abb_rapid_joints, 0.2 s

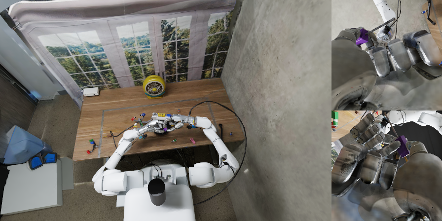R joints -47 -52 -20 -99 34 43 51, 373 -64 321, -50 78 -39, -75 -61 -25, 20, tips -35 -151 236, -34 -180 237, -11 -149 138, 8 -150 135, 28 -154 126. L joints 49 35 31 -99 -40 -18 -44, 371 -57 308, -65 -74 18, 73 -67 -15, 11, tips -49 157 229, -49 176 230, -27 152 133, -6 155 129, 17 164 122. Camera -182 -35 1406, 55 -3 -84, -7 -100 -1
T_ROB_R: MoveAbsJ [-46.7,-52.2,-20.3,-99.2,34.1,42.6,51.3], vmax, fine, tool0;
T_ROB_R: g_MoveTo 19.5;
T_ROB_R: Set_thumb [-34.8,-150.7,236.4];
T_ROB_R: Set_index [-34.0,-179.5,237.1];
T_ROB_R: Set_middle [-11.1,-148.7,138.0];
T_ROB_R: Set_ring [8.4,-149.8,135.2];
T_ROB_R: Set_little [27.5,-154.4,126.1];
T_ROB_L: MoveAbsJ [48.9,34.7,30.6,-99.0,-39.9,-17.7,-44.4], vmax, fine, tool0;
T_ROB_L: g_MoveTo 11.3;
T_ROB_L: Set_thumb [-49.1,156.6,229.5];
T_ROB_L: Set_index [-48.6,176.1,230.0];
T_ROB_L: Set_middle [-26.5,151.8,133.2];
T_ROB_L: Set_ring [-5.7,155.1,129.0];
T_ROB_L: Set_little [16.7,163.7,121.9];

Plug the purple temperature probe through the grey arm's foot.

T_ROB_R: g_MoveTo 0.0;
T_ROB_R: Set_index [-34.0,-179.3,237.0];
T_ROB_R: Set_ring [8.4,-149.7,135.3];
T_ROB_L: MoveAbsJ [49.1,34.8,30.6,-99.1,-39.9,-17.6,-44.3], vmax, fine, tool0;
T_ROB_L: g_MoveTo 0.0;
T_ROB_L: Set_ring [-5.7,155.2,129.0];
